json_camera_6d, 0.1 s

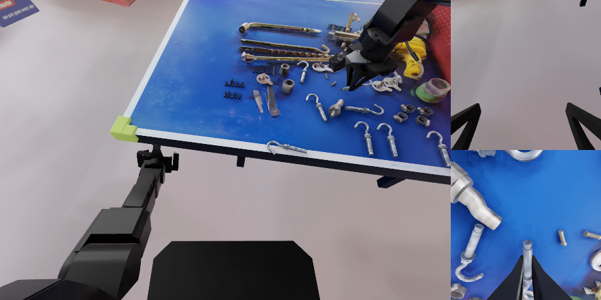R 341 -172 539, 2 51 86, -25 -83 50, 9. L -255 13 797, -11 -44 89, 98 7 16, 99. Base. Camera 407, 0 -50 -87
{"right": {"position": [0.341, -0.172, 0.539], "rotation": [-0.968, 0.223, -0.111, -0.248, -0.831, 0.499], "gripper": 0.009}, "left": {"position": [-0.255, 0.013, 0.797], "rotation": [0.136, -0.893, -0.429, 0.985, 0.075, 0.156], "gripper": 0.099}, "base": [0.000, 0.000, 0.000]}

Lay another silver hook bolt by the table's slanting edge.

{"right": {"position": [0.339, -0.192, 0.518], "rotation": [-0.969, 0.225, -0.102, -0.246, -0.841, 0.481], "gripper": 0.000}, "left": {"position": [-0.255, 0.013, 0.797], "rotation": [0.137, -0.894, -0.427, 0.985, 0.076, 0.157], "gripper": 0.099}, "base": [0.000, 0.000, 0.000]}
